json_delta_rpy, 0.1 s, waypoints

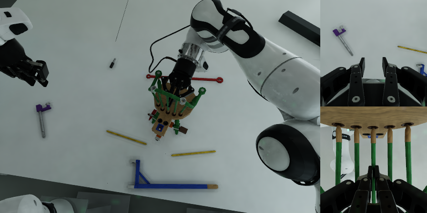R 429 11 209, -90 28 -34, -30 -95 0, 6. L 391 417 312, 0 0 -100, 5 -100 0, 38. Camera 140 8 756, 45 5 -89, 14 -99 1

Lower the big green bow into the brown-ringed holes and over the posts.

{"right": {"position": {"x": -0.6, "y": 0.5, "z": -1.6}, "rotation": {"roll": -0.3, "pitch": 0.3, "yaw": -0.4}, "grip": 0.00}, "left": {"position": {"x": -0.1, "y": 0.0, "z": 0.0}, "rotation": {"roll": 0.0, "pitch": 0.0, "yaw": 0.1}}}
